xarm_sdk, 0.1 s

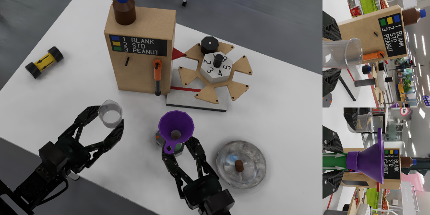R 399 77 133, 64 77 -3, 77 -64 2, 32. L 393 240 129, 97 -21 -14, -24 -95 -19, 49. Camera 158 -4 826, 39 19 -90, 43 -90 0
right.set_servo_cartesian([399.0, 76.8, 132.9, 153.5, -87.9, 76.9])
right.set_gripper_position(292)
left.set_servo_cartesian([393.0, 240.5, 129.4, -126.3, -76.3, -66.9])
left.set_gripper_position(448)

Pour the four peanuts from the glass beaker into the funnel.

right.set_gripper_position(178)
left.set_servo_cartesian([377.1, 264.4, 103.6, -139.8, -78.2, -48.2])
left.set_gripper_position(344)
